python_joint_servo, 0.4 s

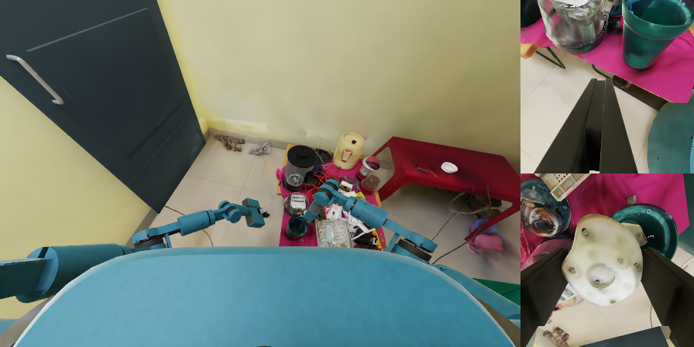R joints 128 -82 28 64 39 -76 -4, 446 -258 213, 2 8 -100, -78 62 3, 51. L joints -107 -99 153 -48 -38 26 36, 457 -32 176, 19 -64 -74, -96 -27 -1, 0. Torso joints 137. Base. Camera 64 2 1095, 60 0 -80, 0 -100 0
right.servo_j([2.232, -1.434, 0.480, 1.121, 0.686, -1.328, -0.066])
right.gripper.move(0.051)
left.servo_j([-1.876, -1.730, 2.678, -0.839, -0.661, 0.453, 0.620])
left.gripper.move(0.000)
torso.move(0.137)
base.move(0.000, 0.000, 0.000)

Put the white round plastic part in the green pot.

right.servo_j([2.319, -1.467, 0.246, 1.157, 0.775, -1.351, 0.124])
right.gripper.move(0.040)
base.move(0.000, 0.000, 0.001)
